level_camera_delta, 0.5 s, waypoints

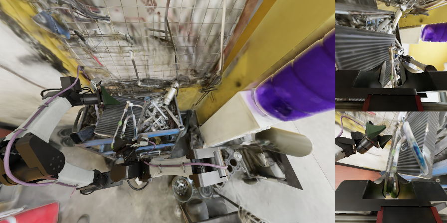R -201 564 101, -41 13 90, 51 86 11, 23. L -245 541 290, 79 46 40, 53 -85 -7, 43. Camera 731, 8 90 42, 100 -8 0

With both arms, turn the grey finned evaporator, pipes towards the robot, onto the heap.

R504502499501501499478 L508510514495494488501
